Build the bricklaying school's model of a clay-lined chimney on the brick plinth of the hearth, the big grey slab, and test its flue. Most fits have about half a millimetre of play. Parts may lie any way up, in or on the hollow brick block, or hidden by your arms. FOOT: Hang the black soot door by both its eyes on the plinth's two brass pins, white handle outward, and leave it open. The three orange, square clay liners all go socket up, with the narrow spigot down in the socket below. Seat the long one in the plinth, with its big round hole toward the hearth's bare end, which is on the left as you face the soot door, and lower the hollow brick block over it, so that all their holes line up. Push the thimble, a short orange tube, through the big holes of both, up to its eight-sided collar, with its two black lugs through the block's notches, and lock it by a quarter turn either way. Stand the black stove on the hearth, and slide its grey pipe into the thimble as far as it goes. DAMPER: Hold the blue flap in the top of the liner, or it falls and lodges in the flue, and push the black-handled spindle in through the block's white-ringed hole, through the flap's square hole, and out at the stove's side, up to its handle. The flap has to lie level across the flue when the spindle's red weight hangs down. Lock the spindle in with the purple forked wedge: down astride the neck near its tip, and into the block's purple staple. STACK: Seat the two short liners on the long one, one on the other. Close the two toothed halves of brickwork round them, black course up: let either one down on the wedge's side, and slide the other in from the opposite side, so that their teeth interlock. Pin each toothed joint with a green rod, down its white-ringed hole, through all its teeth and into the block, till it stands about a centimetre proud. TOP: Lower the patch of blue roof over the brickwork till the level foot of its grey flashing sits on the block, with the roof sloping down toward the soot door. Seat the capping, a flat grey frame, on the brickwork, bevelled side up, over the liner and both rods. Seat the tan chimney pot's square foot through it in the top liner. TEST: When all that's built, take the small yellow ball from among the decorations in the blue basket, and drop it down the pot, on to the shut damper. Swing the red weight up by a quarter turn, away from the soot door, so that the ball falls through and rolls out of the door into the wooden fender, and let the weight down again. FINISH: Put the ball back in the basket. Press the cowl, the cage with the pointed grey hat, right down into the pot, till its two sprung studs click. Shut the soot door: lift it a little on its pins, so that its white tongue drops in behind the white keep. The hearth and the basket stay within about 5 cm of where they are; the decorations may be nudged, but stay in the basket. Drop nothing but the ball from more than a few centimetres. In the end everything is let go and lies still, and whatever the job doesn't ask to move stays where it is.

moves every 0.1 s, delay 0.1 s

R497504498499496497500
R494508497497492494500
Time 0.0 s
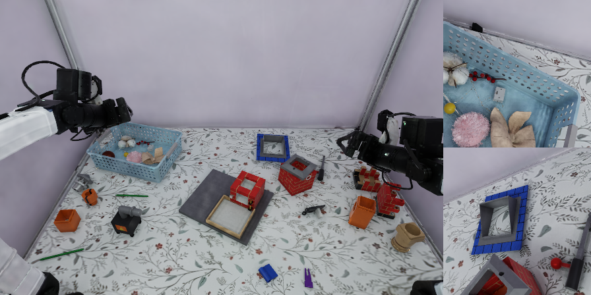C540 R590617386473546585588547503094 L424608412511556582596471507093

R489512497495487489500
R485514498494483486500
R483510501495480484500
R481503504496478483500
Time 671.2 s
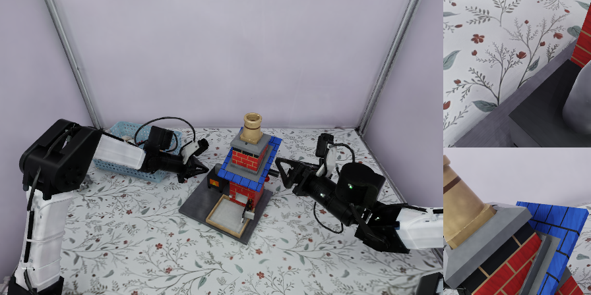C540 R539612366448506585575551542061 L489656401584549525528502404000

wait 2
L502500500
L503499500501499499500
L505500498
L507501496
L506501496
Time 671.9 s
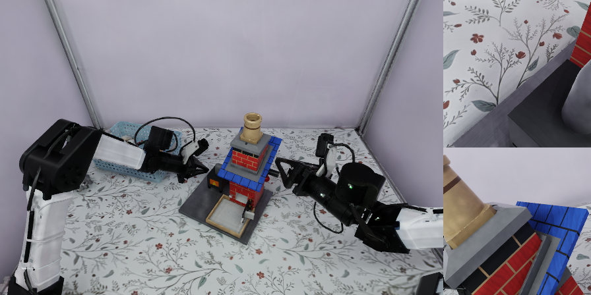C540 R539612366448506585575551542061 L489656401584548525528502404000

L506502495500499500500
L506502495
L506502496
L505502496
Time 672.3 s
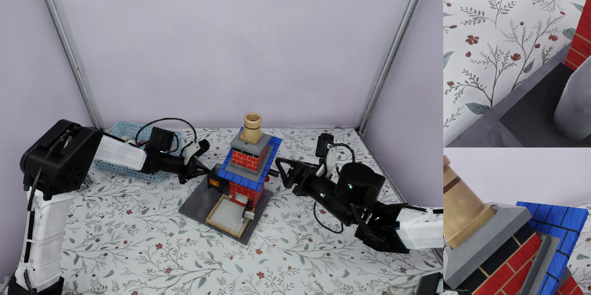C540 R539612366448506585575551542061 L490656400584548525528500404000

L505501498
L504501498
L504501499
L504501499
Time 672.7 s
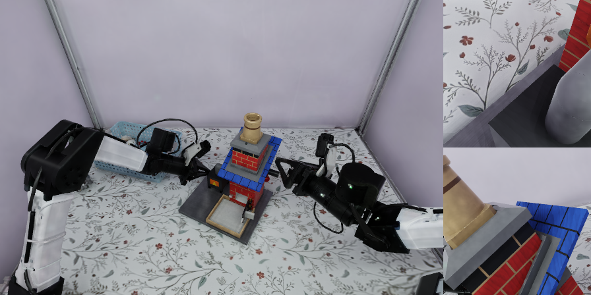C540 R539612366448506585575551542061 L491656399584548524528500404000

L504501499
L503501499
L503501499
L503501499
L502500499
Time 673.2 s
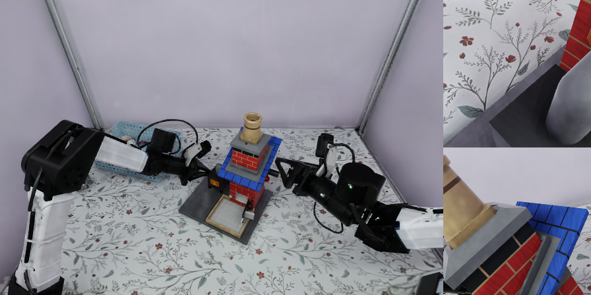C540 R539612366448506585575551542061 L491657399584548525528500404000

L502499499
L502498499
L502497498
L502497498
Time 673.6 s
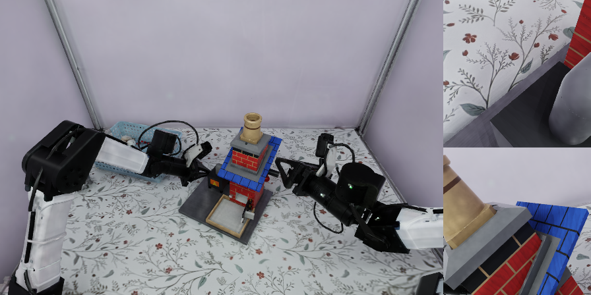C540 R539612366448506585575551542061 L491657399583549527530501405000

L502497498
L501497498
L501497498
L502497498
L501497498
L501497498
L499497498499502500500
L496498497
L492495496497502501500
L489492496496502501500
L485484497496502501500
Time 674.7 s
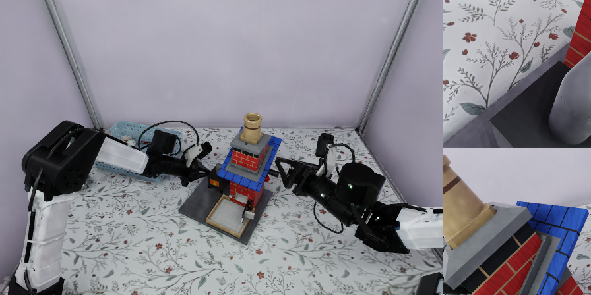C540 R539612366448506585575551542061 L491657399583549526530501405000

L482476499497501501500
L480470502497499502514
L476466507498497503506
L468468514497493506506
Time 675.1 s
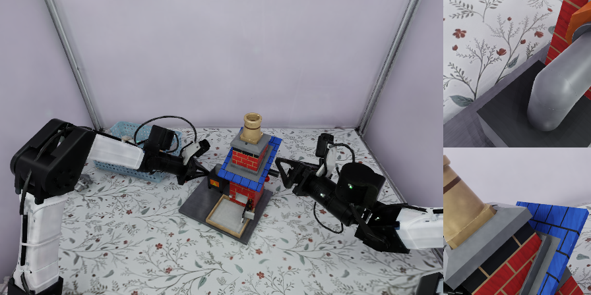C540 R539612366448506585575551542061 L489653396582552523529496404005

L462472519496491507500
L454477521494488510508
L447482522492485513506
L457489517494488511500
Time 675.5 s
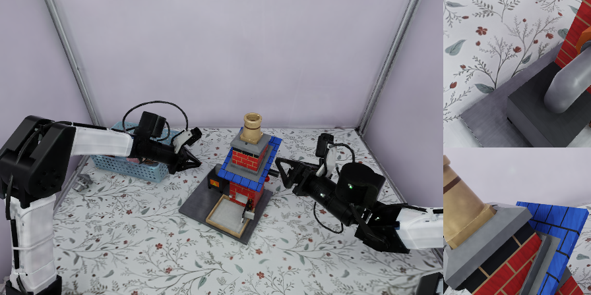C540 R539612366448506585575551542061 L481644398578557525535492407009

L455490517494487512506
L452491517494487512506
L452490519495487512500
L446486522496486512506
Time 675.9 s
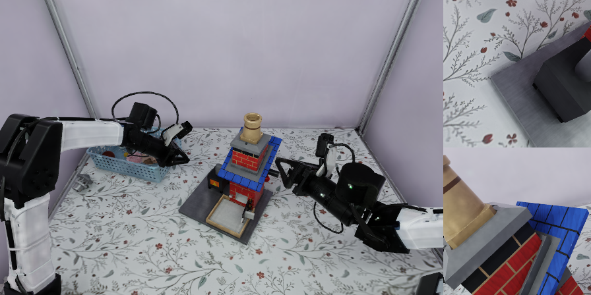C540 R539612366448506585575551542061 L472642401570565528545488412016

L444487522496485513506
L444487521495485513500
L442489522495485513505
L440493521494485513505
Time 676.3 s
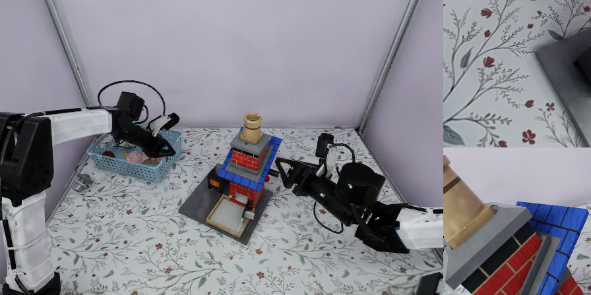C540 R539612366448506585575551542061 L460638407561572533557489419022

L440498520493484513500
L439506520491484514500
L439514520489484514500
L439519519488484514500
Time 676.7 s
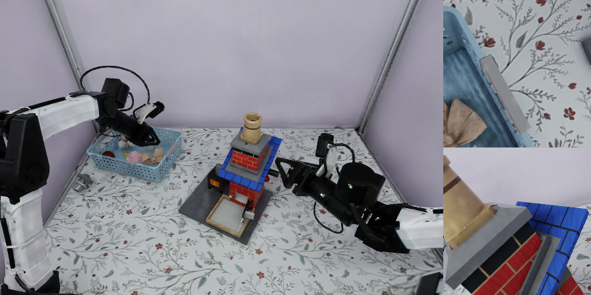C540 R539612366448506585575551542061 L446633413550577539568493427026

L437522517488483514500
L437522515488483514500
L438520515488483514500
L438522516488482513500
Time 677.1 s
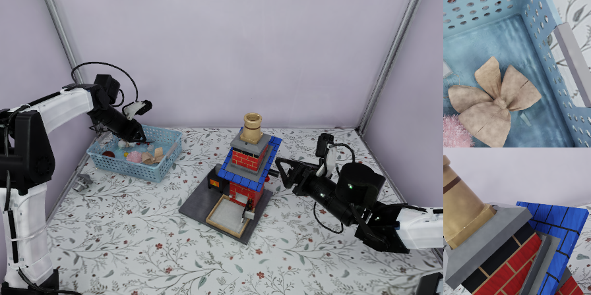C540 R539612366448506585575551542061 L433635419537585538577495437026

L439524515488482513500
L442526512488483512500
L453522507490486510500
L459520505492488508500
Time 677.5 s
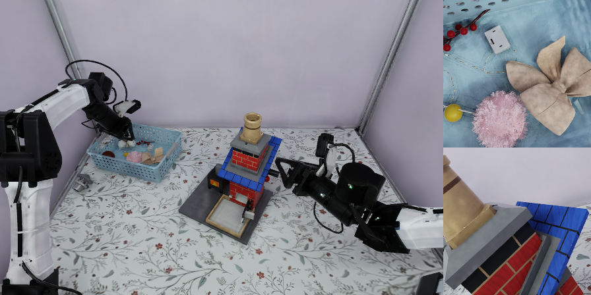C540 R539612366448506585575551542061 L421639425525590537585498448026

L463518505493490507500
L464516508494491506500
L465516508495491506500
L467517505494492506500
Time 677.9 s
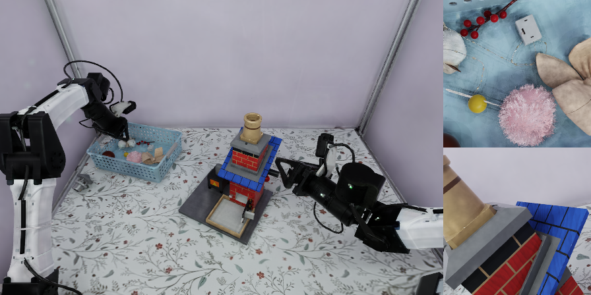C540 R539612366448506585575551542061 L416641428519591536588500453026

L470516502494492505500
L473513504496493505500
L473514504496493504500
L473514505496494504500
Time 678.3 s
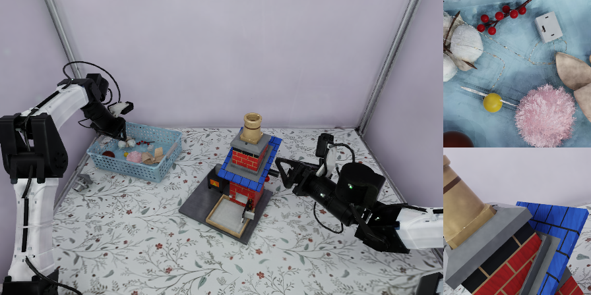C540 R539612366448506585575551542061 L413643430516592535589501455026

L473513505497494504500
L475513502496494504500
L477512499496495503500
L479512499496495503500
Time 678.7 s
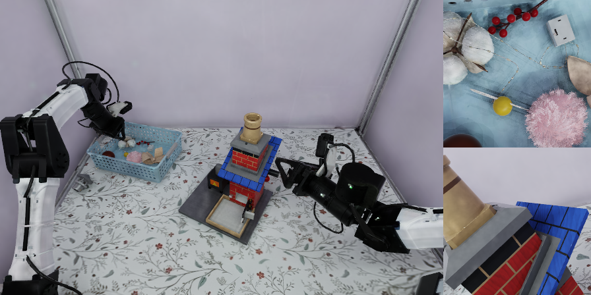C540 R539612366448506585575551542061 L411643431515592536590502457026

L479512499496495503500
L479512499496495503500
L481511499497496503500
L487507498498497502500
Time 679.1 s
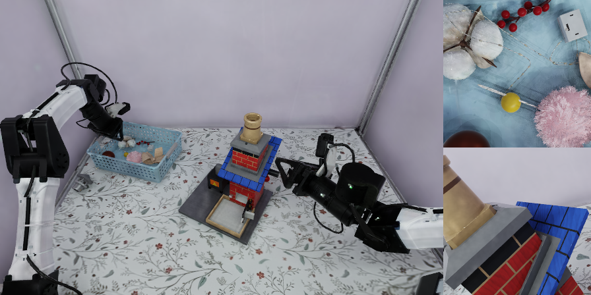C540 R539612366448506585575551542061 L408645431513593534591502459026

L496502499
hold
L503499499
L503499499
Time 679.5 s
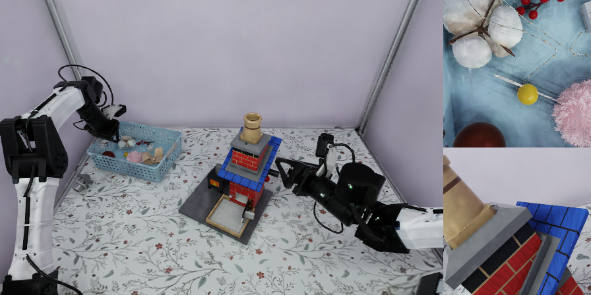C540 R539612366448506585575551542061 L405646431511594533592503461026

L503499499
L502499499
L502499499
L503500506503500499500
L505500513506500498500
L508506517507500497500
L512511519508501497500
L513518516506501496500
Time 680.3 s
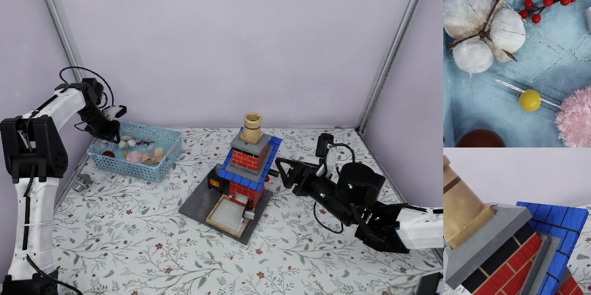C540 R539612366448506585575551542061 L405648433511593535592504462026

L514522514505501496500
L512521513504501497500
L509522512503501497500
L508523511502501497500
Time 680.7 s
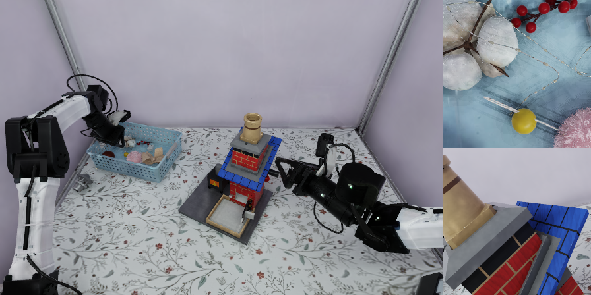C540 R539612366448506585575551542061 L407654434512592537592503462026

L507526509501501498500
L507526507
L507524507
L507521507
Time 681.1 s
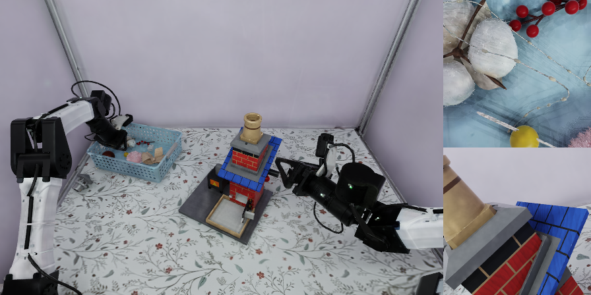C540 R539612366448506585575551542061 L408660436512592537593503462026

L506519508502501498500
L506517507
L506516506
L506516505500501498500
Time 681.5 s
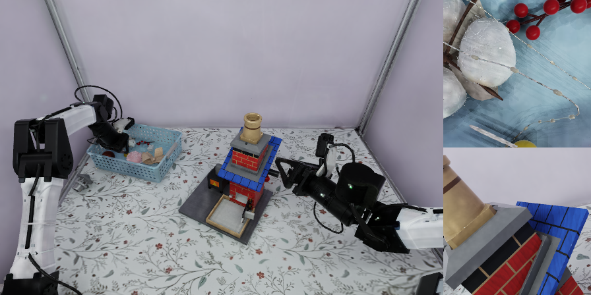C540 R539612366448506585575551542061 L408664436512592537592503462026

L506515504
L506515503
L506512503
L506508504
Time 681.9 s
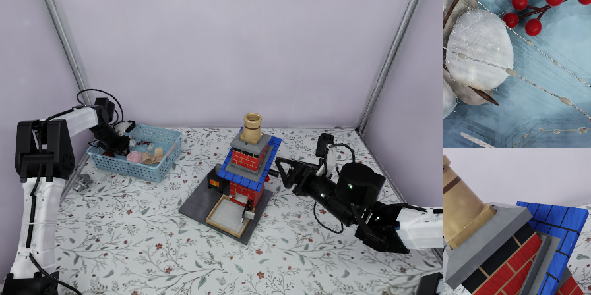C540 R539612366448506585575551542061 L408667436512592536593503462026

L505507504
L505505504
L505505504
L505505504
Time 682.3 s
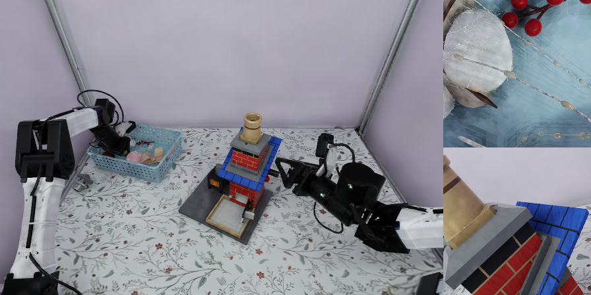C540 R539612366448506585575551542061 L408667436512592537593503462026

L505505503
L504505502
L503502501
hold
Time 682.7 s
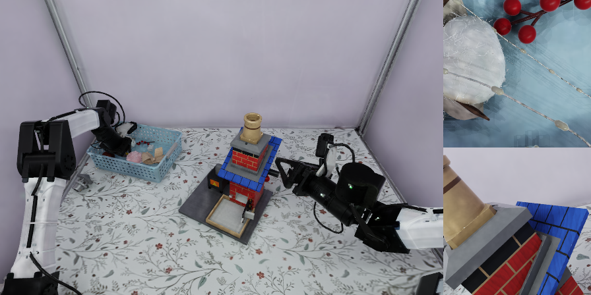C540 R539612366448506585575551542061 L410669437514592537592502461026

L500498501
L500498500
hold
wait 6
L499499500499500500485
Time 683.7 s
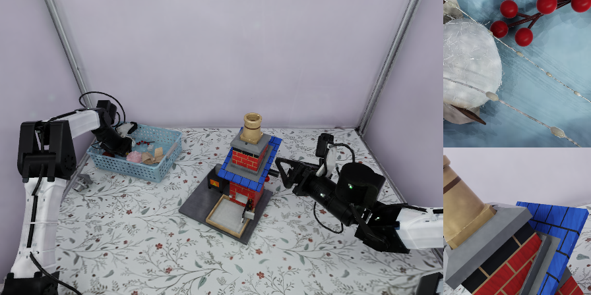C540 R539612366448506585575551542061 L410669437514592537592501461026

L500499500499500500485
L500499500500500500490
L499498500500500500493
L500499500500500500493
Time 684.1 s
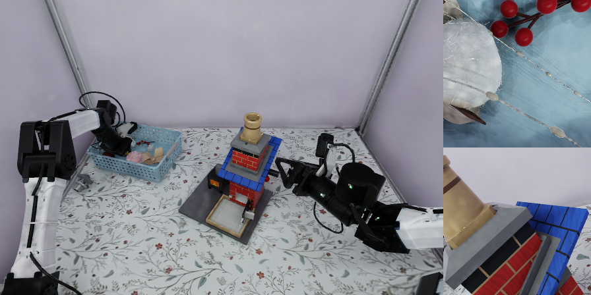C540 R539612366448506585575551542061 L410669437514592537592501461018

L500499500500500500493
L499497498499500500490
L499496496498500500490
L499491495498500500504
L498487495
L497481495499500500500
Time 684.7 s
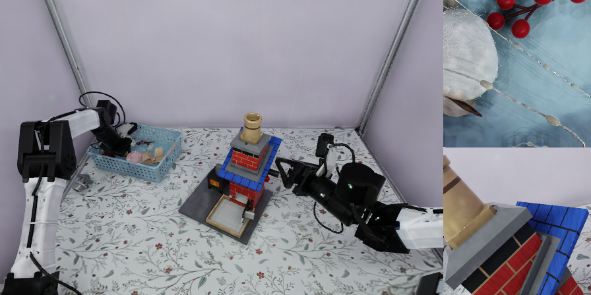C540 R539612366448506585575551542061 L410669436514593535592500461018

L497475495499500500490
L497467494
L497462494501501500504
L496458491
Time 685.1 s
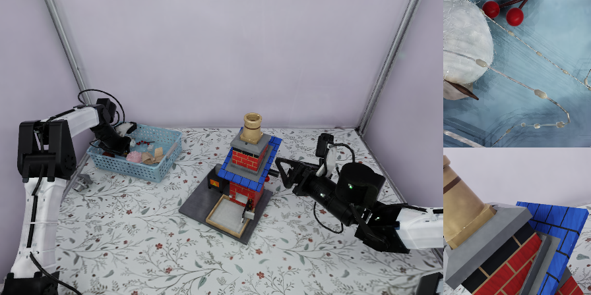C540 R539612366448506585575551542061 L410667434514594532592499461018

L495450492501501500500
L494442496504501500490
L493439499506500500490
L493448499506500500504
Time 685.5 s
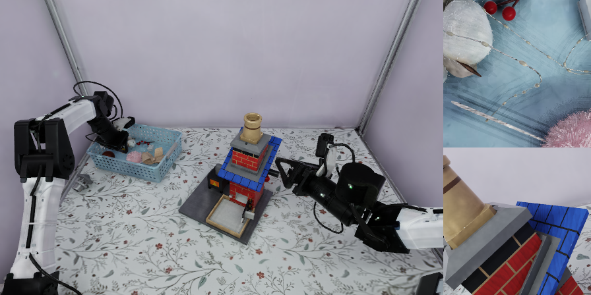C540 R539612366448506585575551542061 L410658433514594531592499461018

L493456501506500500500
L494467502506500500500
L494475500504501500490
L494480499503501500490
